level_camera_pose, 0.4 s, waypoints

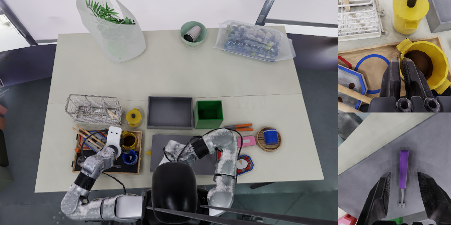R 18 1045 205, -1 100 0, -84 -1 54, 36. L -193 1035 298, 14 75 65, 98 -1 -20, 5. Camera 1103, 0 93 37, 100 0 0
R505761301499600500416499554036 L452759324514575565598499480005

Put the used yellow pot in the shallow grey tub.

R505764301500600500416500554000 L452759325514575565598499480000
